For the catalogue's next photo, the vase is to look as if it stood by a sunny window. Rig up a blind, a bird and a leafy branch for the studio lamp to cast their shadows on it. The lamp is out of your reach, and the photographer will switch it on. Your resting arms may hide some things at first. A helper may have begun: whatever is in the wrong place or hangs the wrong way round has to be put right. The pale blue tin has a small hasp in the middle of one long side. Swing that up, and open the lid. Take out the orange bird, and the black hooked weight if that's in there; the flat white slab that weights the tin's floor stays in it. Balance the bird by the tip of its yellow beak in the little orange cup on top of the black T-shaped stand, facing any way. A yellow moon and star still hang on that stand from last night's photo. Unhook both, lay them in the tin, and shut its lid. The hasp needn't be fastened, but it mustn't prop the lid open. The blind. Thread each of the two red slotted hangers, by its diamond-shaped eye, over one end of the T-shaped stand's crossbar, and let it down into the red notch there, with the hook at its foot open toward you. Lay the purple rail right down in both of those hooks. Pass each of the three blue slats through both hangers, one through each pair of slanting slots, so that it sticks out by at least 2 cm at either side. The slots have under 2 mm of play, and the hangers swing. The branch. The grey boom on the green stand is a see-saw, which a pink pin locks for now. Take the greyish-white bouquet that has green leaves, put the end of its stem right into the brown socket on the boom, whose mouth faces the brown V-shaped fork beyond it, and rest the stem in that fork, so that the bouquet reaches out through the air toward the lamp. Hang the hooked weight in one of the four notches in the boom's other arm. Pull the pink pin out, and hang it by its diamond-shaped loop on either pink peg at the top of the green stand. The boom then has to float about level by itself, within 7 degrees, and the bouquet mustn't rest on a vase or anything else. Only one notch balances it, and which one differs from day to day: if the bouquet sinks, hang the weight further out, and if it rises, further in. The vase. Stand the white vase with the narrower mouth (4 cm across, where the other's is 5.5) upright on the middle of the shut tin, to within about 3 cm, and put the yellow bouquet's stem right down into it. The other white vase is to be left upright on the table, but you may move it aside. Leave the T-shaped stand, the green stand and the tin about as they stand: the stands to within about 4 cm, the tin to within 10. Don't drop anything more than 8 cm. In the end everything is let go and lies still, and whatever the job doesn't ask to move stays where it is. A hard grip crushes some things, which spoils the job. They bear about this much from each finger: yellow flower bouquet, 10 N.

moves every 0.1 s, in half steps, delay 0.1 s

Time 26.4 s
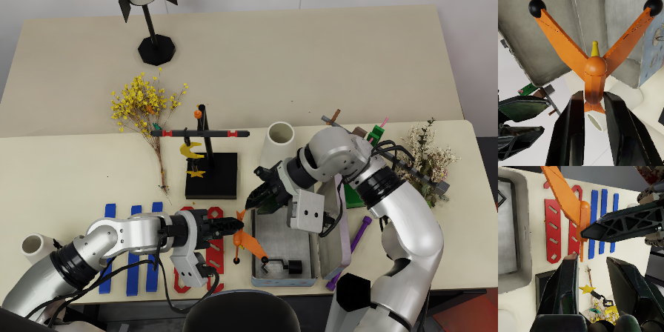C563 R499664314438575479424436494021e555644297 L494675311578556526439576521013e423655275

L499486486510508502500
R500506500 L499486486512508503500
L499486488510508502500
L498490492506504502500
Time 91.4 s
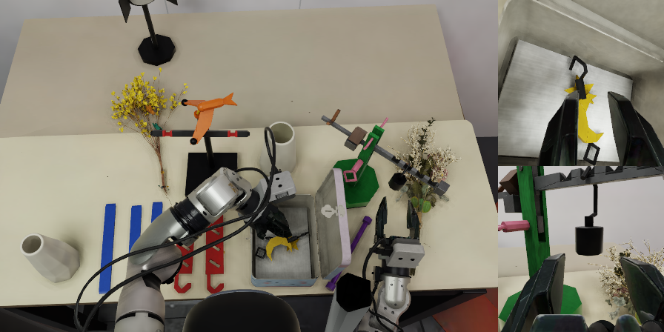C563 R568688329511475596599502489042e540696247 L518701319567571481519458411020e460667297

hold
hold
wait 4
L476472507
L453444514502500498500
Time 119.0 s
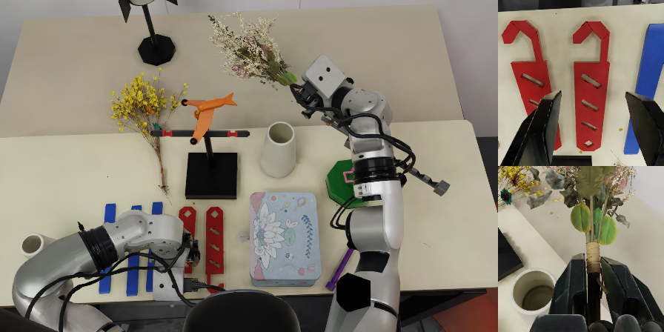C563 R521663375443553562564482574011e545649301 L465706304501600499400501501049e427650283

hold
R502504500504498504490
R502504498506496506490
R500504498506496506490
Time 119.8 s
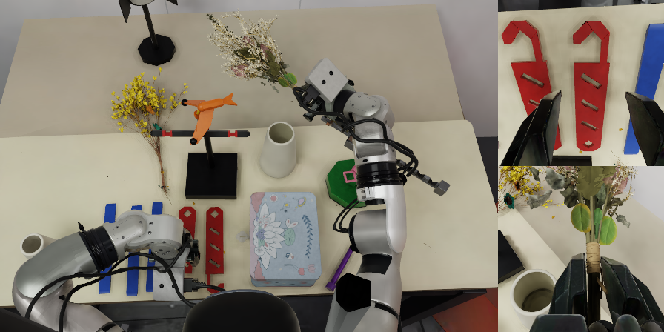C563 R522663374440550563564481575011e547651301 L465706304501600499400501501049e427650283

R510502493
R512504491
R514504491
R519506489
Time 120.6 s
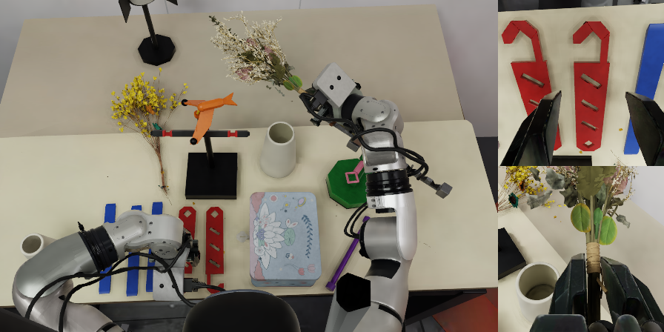C563 R523661372439548563562480576011e551653299 L465706304501600499400501501049e427650283

R518514499494504500490
R518514501494506500490
R518514501494506500490
R516512501496506500490
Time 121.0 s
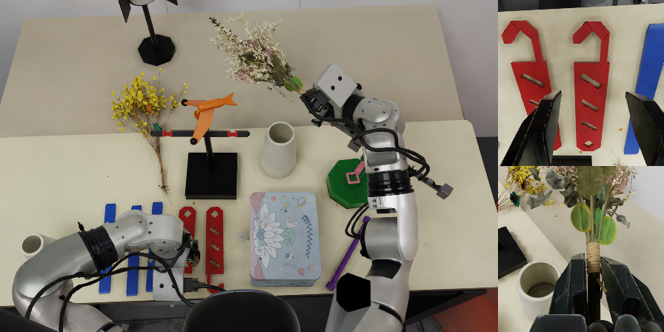C563 R524662371438548562562481576011e551653299 L465706304501600499400501501049e427650283

R512510501
R508508500
hold
R492492500
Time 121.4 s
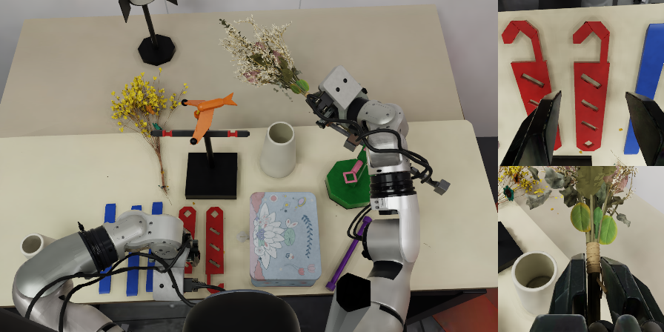C563 R527664371441550563565483574011e552654298 L465706304501600499400501501049e427650283

R492492500
R492492500
R492494500
R494494500
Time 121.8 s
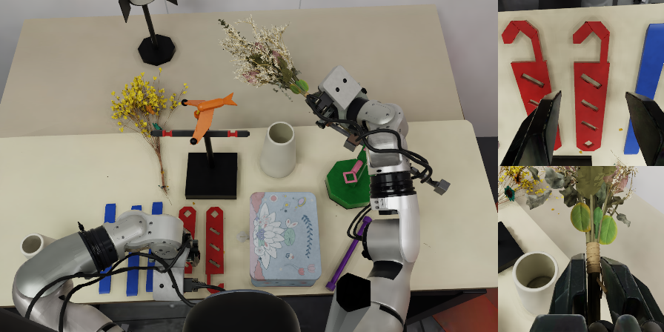C563 R526664371441550563564483575011e552654298 L465706304501600499400501501049e427650283

R494494500
R496496500
R496496500
R496496500
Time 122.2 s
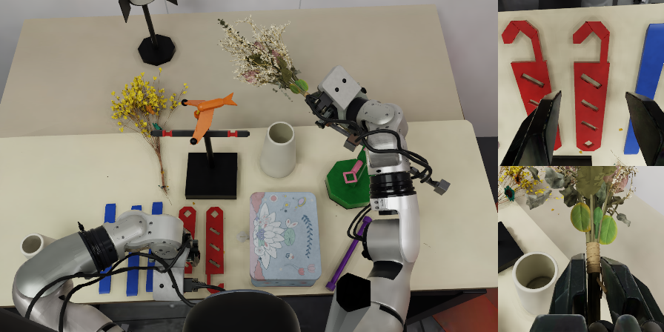C563 R526664371441550563564482575011e552654298 L465706304501600499400501501049e427650283

hold
hold
hold
hold
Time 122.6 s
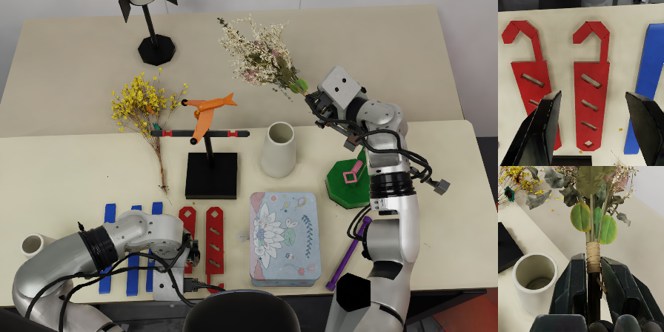C563 R526663371441550563564482575011e552654298 L465706304501600499400501501049e427650283

hold
hold
hold
hold
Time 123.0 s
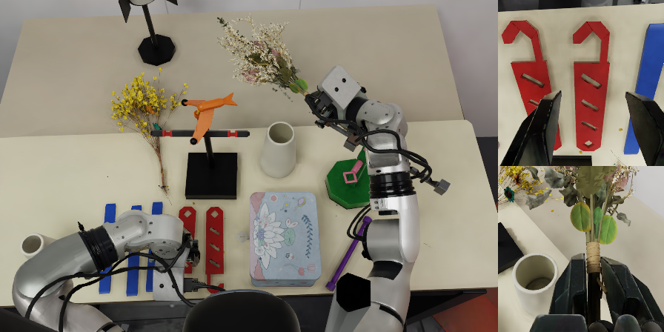C563 R526663371441550563564482575011e552654298 L465706304501600499400501501049e427650283

hold
hold
hold
hold
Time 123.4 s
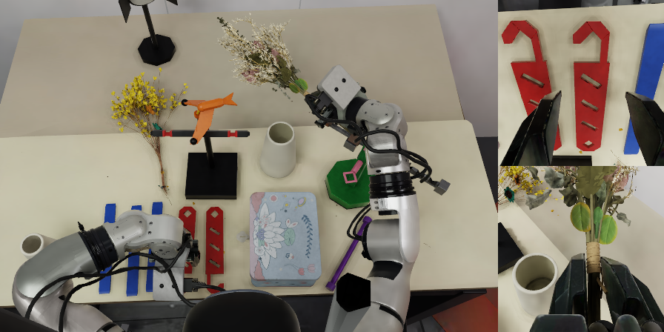C563 R526663371441550563564482575011e552654298 L465706304501600499400501501049e427650283

hold
hold
hold
hold
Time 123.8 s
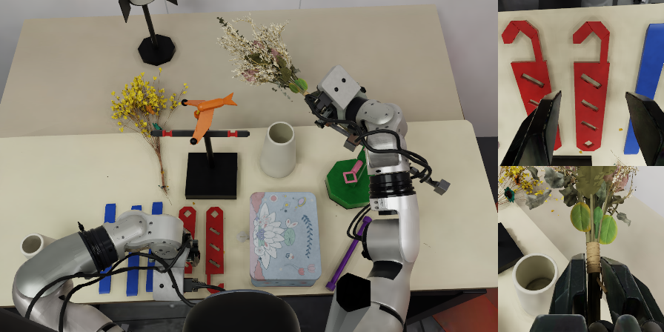C563 R526663371441550563564482575011e552654298 L465706304501600499400501501049e427650283

hold
hold
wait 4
R500506498496498496490
R498512494492498492490
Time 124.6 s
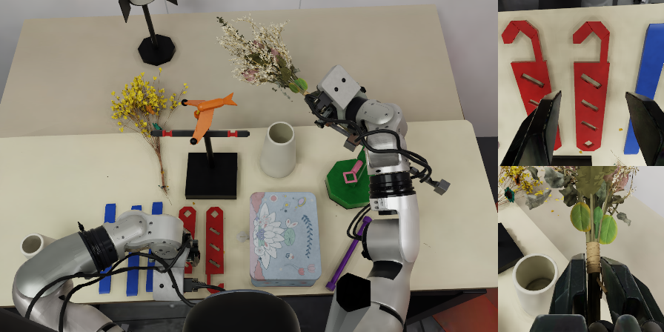C563 R526663371440550563564482575011e552654298 L465706304501600499400501501049e427650283

R498518494489498485490
R500522496487500483490
R504526498485500483490
R508528498485502481490
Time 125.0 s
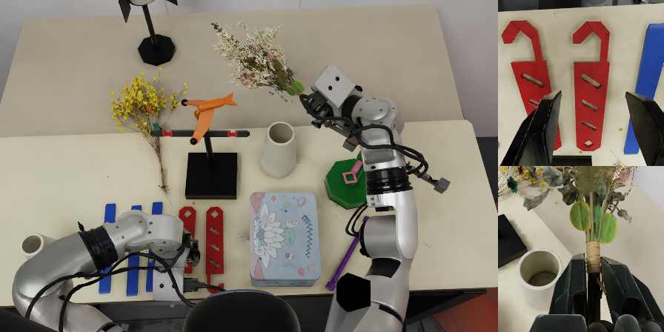C563 R525664371443556560561481577011e550652299 L465706304501600499400501501049e427650283

R508530498485502481490
R508530500485502481490
R510524501489504487490
R510518499492502492490
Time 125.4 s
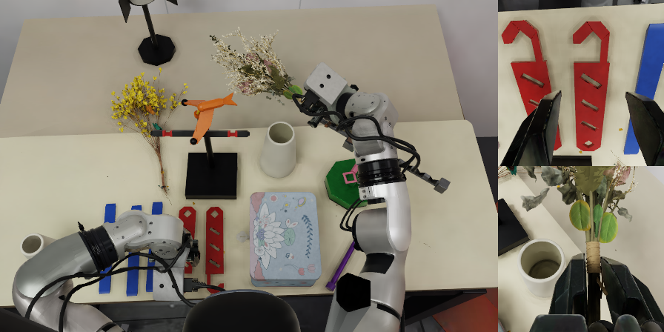C563 R524667371448565555559482578011e547649301 L465706304501600499400501501049e427650283

R510514499496502494490
R512512499496504496490
R512512501
R510512501
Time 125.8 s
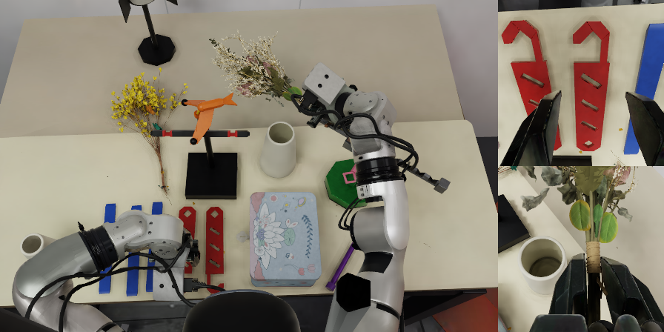C563 R524668371448566554559482579011e546648301 L465706304501600499400501501049e427650283

R510510501
R508508500
R506508500
R506506500
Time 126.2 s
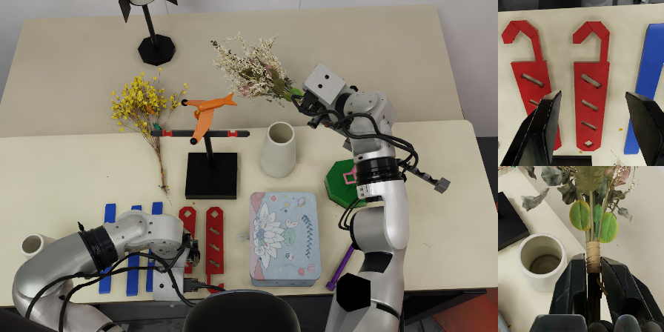C563 R525668370449567554559482579011e546648301 L465706304501600499400501501049e427650283

R504506500
R504504500
R504504500
R504504500
hold
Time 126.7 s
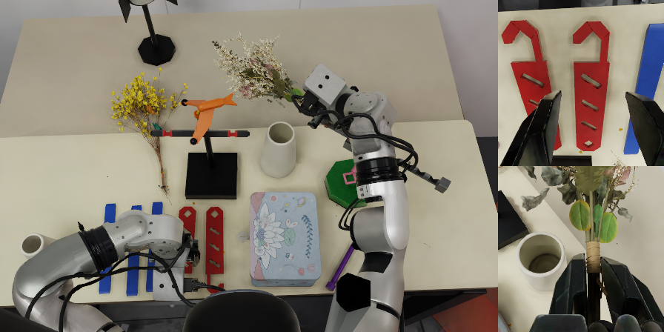C563 R525669370450568554560482578011e546648301 L465706304501600499400501501049e427650283

hold
hold
hold
R500500500500500500523
R500500500500500500523
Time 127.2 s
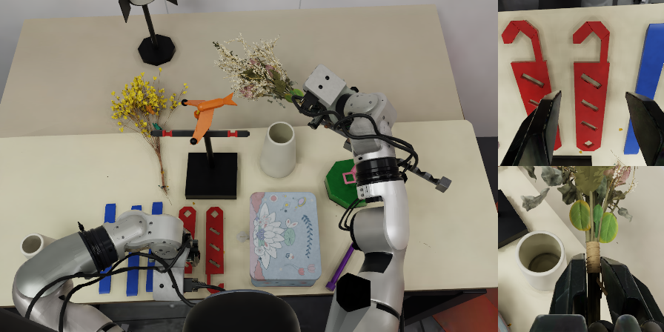C563 R525669371450568554560482578014e546648301 L465706304501600499400501501049e427650283

R500498500500498500516
R496498498
R494496500
R492494500
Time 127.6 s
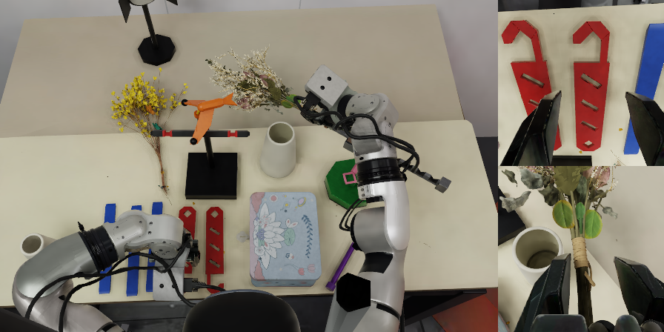C563 R526670371450568554560482578032e546648301 L465706304501600499400501501049e427650283

R494496500
R496496500
R496496500
R496496500
hold
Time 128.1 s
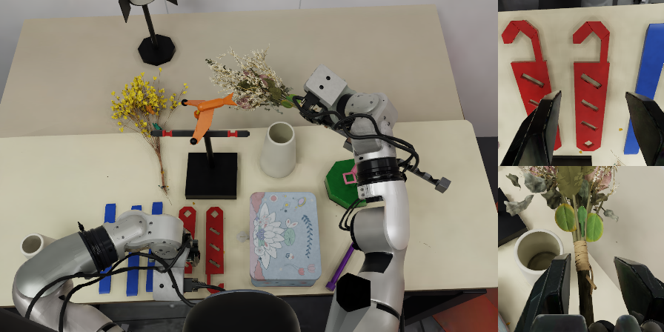C563 R526669370450568554559482579032e547648301 L465706304501600499400501501049e427650283

hold
R506490492 L500518500
R511484487 L500534500
R515482483 L498542500
R513490485 L496536500
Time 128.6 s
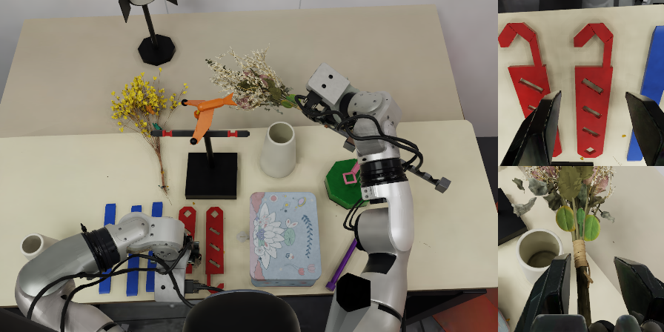C563 R527666369451568554559480578032e548648300 L465709303501600499400501501049e428651283

R511490487 L498526500
R509492486 L498520500
R511492487 L498516500
R509492488 L498516498
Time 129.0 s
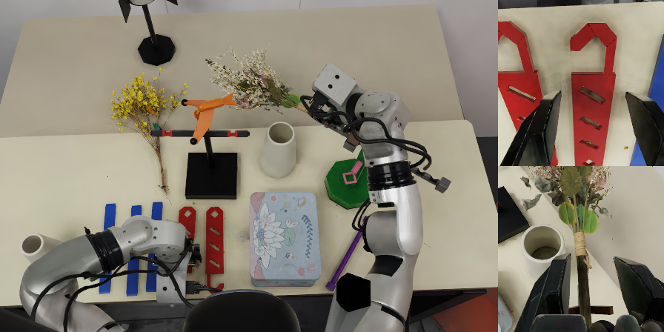C563 R529664367451568554559480579032e551648299 L465713304501600500400501501049e428654283

R511494489 L500516496
R511494489 L500516496
R508496492 L498512496
R504500496 L498508498
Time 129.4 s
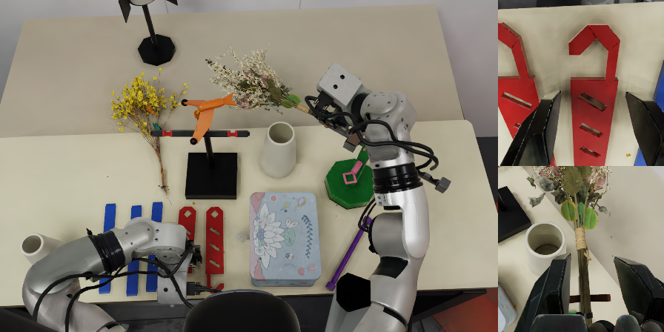C563 R530662366451568554559480579032e553647298 L465716304501600500400501501049e428655284

R504504498 L498504498
R504504498 L500504496
R504502498 L500504496
R504502498 L500504496500500500460
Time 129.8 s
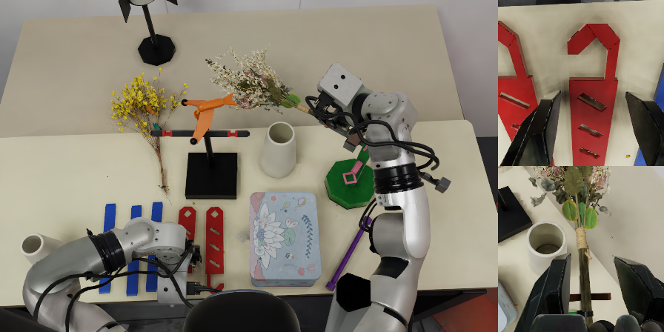C563 R530662365450568554558480579032e553647298 L465716304501600500400501500049e428655284

R502504498 L500504496500500500460
L496502496500500502466
L496502496498500502466
L496502496498500502466
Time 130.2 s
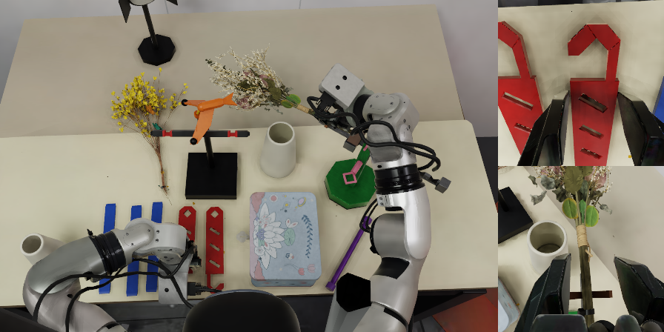C563 R530662365450568554559482579032e553648298 L465716304502600501400502500035e428655284

L496502498
L496502498
L498502498
L498502496
L498502496
L498502498
L496502498
L496502498
L498502498
L498502498
L498502498
L498502496
L498502496
R470506496496508510490 L498478496
R442512493493516522490 L498456498
R442510491493514522494 L508452498
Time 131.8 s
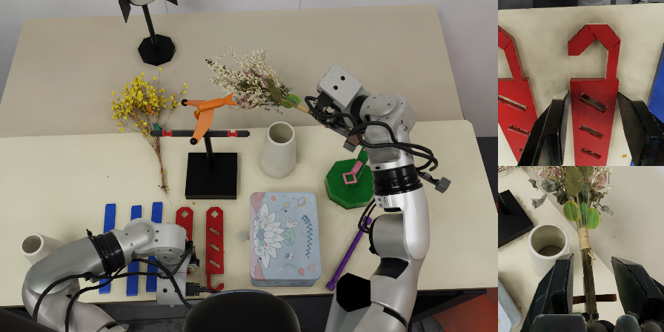C563 R528663365449567554562485577026e553649298 L463715304498600500400498500035e428654283

R445508481489512525500 L520438509504502490490
R445510473487514529500 L523426515509504488490
R442514465482510535500 L542430534519506479490
R450510463484508537500 L558448547525508471490
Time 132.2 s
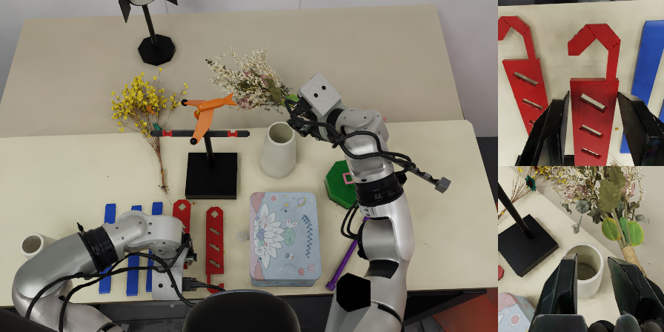C563 R517667361443563553569502572023e550656299 L464705305500600502400500501035e427650283

R460510468484506539500 L565458559532510468490
R464510468484504541500 L565456567536510468490
R467506472484504539500 L565452569538508468490
R467506472484504539500 L565450569538508468490
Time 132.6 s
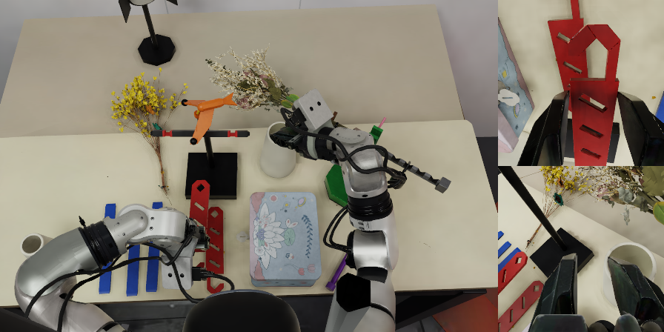C563 R510670355432553550569526567023e547664298 L474700312517597515402516508035e428649284

R471508475482506537500 L565448569538508468490
R473508475482506537500 L561446567536508470490
R483504483489504523500 L544458548525504477490
R485502485491502520500 L538460542523504479490
